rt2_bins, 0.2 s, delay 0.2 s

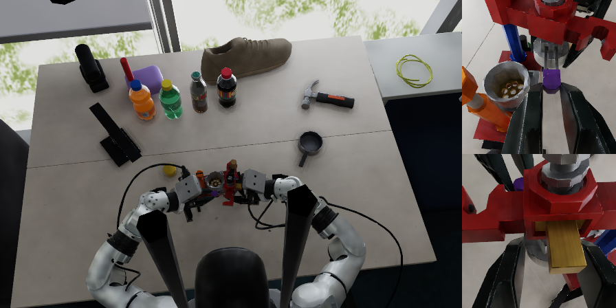R 323 -10 110, 21 85 -48, 98 -22 4, 36. L 310 49 130, 26 -83 -49, -96 -28 -4, 13. Camera -27 12 1047, 44 -3 -90, -8 -100 -1

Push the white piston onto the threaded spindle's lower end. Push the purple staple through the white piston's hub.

0 128 128 128 128 128 128 255 129 128 128 129 129 128 255
